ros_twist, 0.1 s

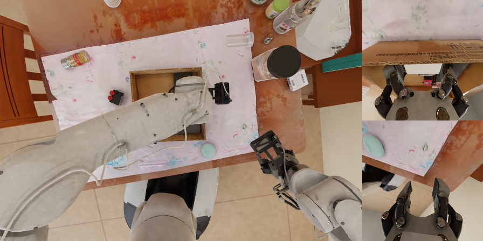R 316 -270 114, 12 12 -98, 71 -71 0, 54. L 441 9 36, 1 -4 -100, -97 -25 0, 99. Camera 444 44 706, -13 -2 -99, 18 -98 0

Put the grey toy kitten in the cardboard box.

right_twist: {linear: {x: 0.000, y: 0.000, z: 0.000}, angular: {x: 0.00, y: 0.00, z: 0.00}}
right_gripper: {position: 0.053}
left_twist: {linear: {x: -0.008, y: 0.004, z: 0.099}, angular: {x: 0.00, y: 0.00, z: 0.00}}
left_gripper: {position: 0.098}
